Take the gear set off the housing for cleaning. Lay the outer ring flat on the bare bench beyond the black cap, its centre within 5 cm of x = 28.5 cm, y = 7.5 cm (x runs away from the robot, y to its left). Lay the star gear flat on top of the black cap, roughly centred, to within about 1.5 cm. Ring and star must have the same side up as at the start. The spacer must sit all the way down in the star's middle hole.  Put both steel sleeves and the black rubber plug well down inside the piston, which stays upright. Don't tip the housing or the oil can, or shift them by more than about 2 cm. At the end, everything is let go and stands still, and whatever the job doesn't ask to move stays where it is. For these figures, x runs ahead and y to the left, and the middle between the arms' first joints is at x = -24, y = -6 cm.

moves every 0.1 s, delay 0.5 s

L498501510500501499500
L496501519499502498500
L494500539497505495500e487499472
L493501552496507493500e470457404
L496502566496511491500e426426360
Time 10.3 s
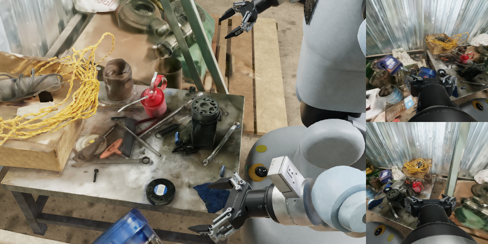C545 R530667517419558489487501599104e674630484 L507670353426559533540499592104e651632345

L504511571493513486500e373421361
L509514578490515483500e326431391
L513516580486516481500e305456436
L517517573483517482500e304472483
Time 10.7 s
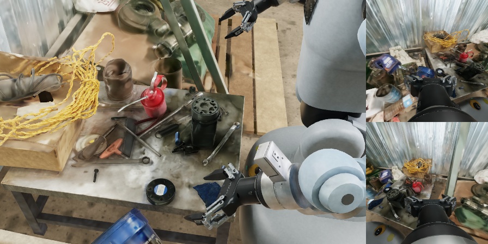C545 R530667517419558489487501599104e674630484 L504670362430564533542499591104e644629334

L518519567478517481500e303478518
L520523564473517481500e293471546
L523528565467520481500e290475575
L528531568463522483500e293475600
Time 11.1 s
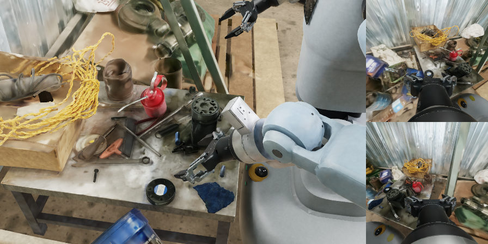C545 R530667517419558489487501599104e674630484 L502671388444573539553495585104e609611296

L532532570460525486500e302468622
L532530564462524493500e329463628
L526526555468519500500e367461625
L514518535479512505500e420465592
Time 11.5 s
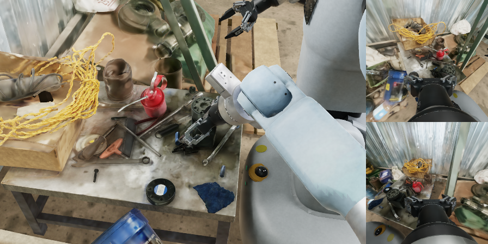C545 R530667517419558489487501599104e674630484 L506672414459578547560484579104e571616297

L504508521493504504500
L501504508
L501501503e496495505
Le498494500
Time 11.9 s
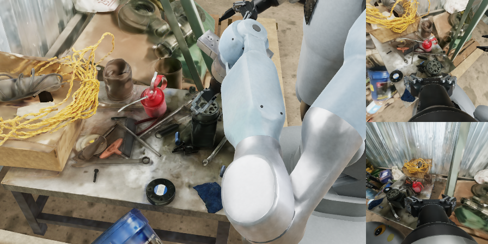C545 R530667517419558489487501599104e674630484 L518679440481592534570489570104e529619323

hold
hold
hold
L495507505
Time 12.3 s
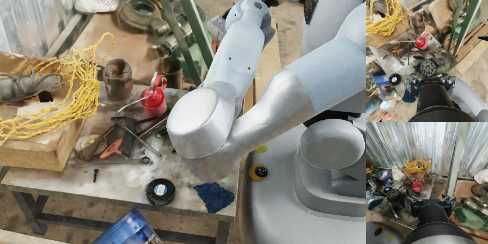C545 R530667517419558489487501599104e674630484 L521683449480595524575500566104e511612345

L489513511
L489524510e494493510
L492533507e494492509
L494526501
L498515499
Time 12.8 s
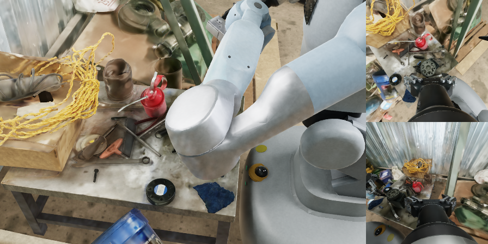C545 R530667517419558489487501599104e674630484 L521683449480595523575500566104e510611346

L500506501500500500465e495491504
L501502501500500500465e495489504
L498499500500501501475
L500500500500500500488
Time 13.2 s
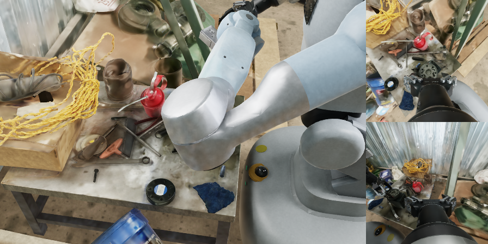C545 R530667517419558489487501599104e674630484 L517693453480595524575500566104e509610349

L500500500500500500488
L500500500500500500488
hold
hold
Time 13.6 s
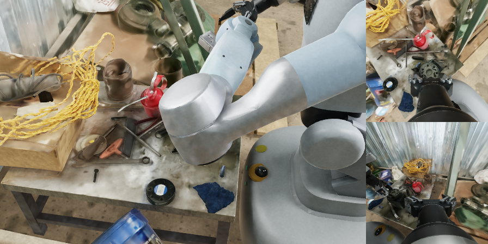C545 R530667517419558489487501599104e674630484 L517695453480595523575500566082e508608351

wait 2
L500491500
L500483500
L495468501e491468500
L492459499e489457497
L470472484
L454490470501499502490
L446507462500496502490
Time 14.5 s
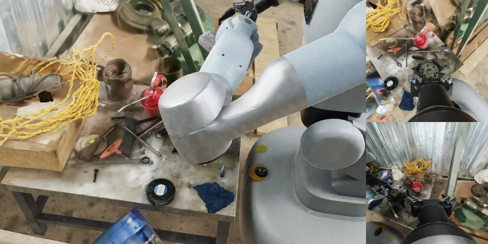C545 R530667517419558489487501599104e674630484 L517694452480596522575500566082e507606350

L449516464500497501490e513483467
L452524463500497500490e511484475
L448525462500496501490
L451529463499496500490
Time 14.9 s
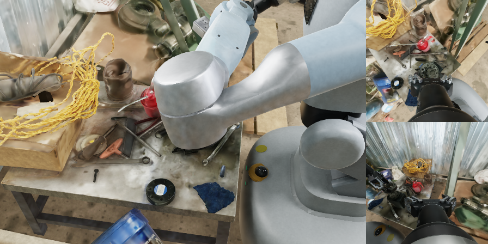C545 R530667517419558489487501599104e674630484 L511683447481595523576499565082e506594345

L453532465499496500490
L455535466500497500490e501496498
L455538465500497500490e497495503
L456539467499497501490
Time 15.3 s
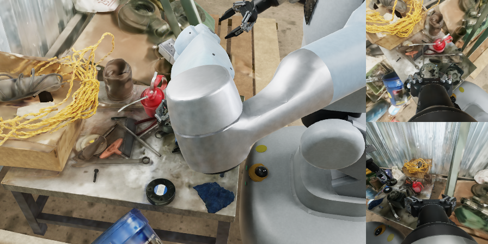C545 R530667517419558489487501599104e674630484 L491691433479595523574499568082e511589331

L460542471499497501490
L476540482
L487535490e492509516
L495522499e492501515
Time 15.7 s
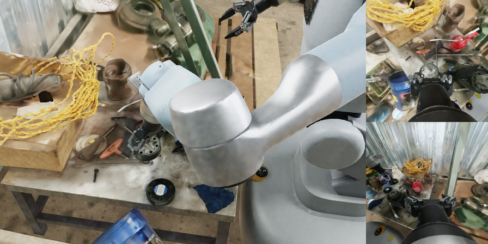C545 R530667517419558489487501599104e674630484 L473705420479595523571498570082e513590328

L497512499
L495502500
hold
hold
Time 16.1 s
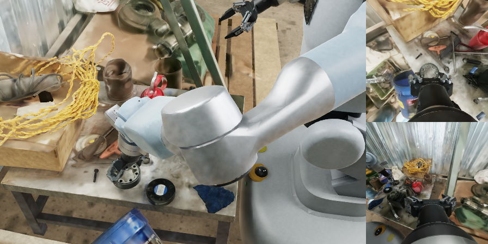C545 R530667517419558489487501599104e674630484 L461721410478595522570500572082e512594331

hold
hold
hold
hold
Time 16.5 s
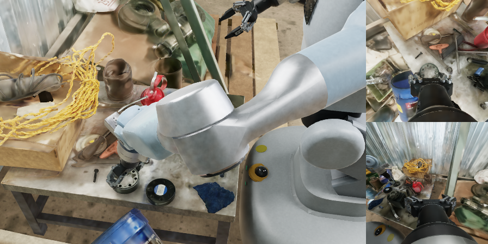C545 R530667517419558489487501599104e674630484 L459726410478595522570500572082e510594335

hold
L500501499500499500517
L500501499500499500517
L501501500500500500513
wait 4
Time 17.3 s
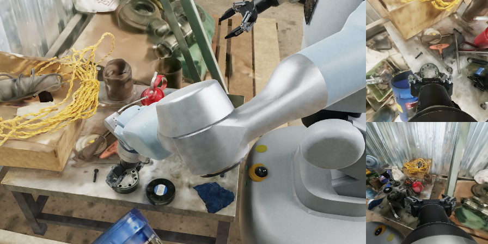C545 R530667517419558489487501599104e674630484 L460726410478595521569500572089e510595335

L500489500
L500479500
L509462509501499500500
L520451518501498500500e501470491
L535451531501499500494e499471497
L544456535500499501494
